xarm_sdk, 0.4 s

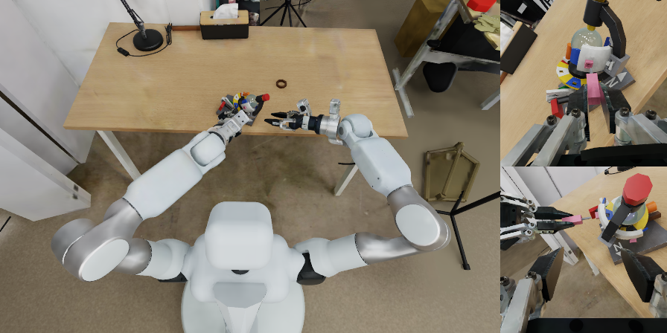R 487 -98 110, 35 90 -26, 80 -43 -41, 60. L 502 17 109, 84 -25 -49, -53 -63 -57, 11. Camera -131 -18 877, 48 -1 -88, 0 -100 1
right.set_servo_cartesian([487.0, -98.2, 110.4, -122.4, -60.8, 7.6])
right.set_gripper_position(513)
left.set_servo_cartesian([502.2, 17.0, 109.3, -130.5, -41.4, -77.5])
left.set_gripper_position(97)

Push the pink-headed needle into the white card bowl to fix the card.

right.set_servo_cartesian([487.1, -98.4, 110.1, -122.3, -60.9, 7.5])
right.set_gripper_position(514)
left.set_servo_cartesian([511.6, 14.2, 108.0, -130.6, -41.2, -77.5])
left.set_gripper_position(0)
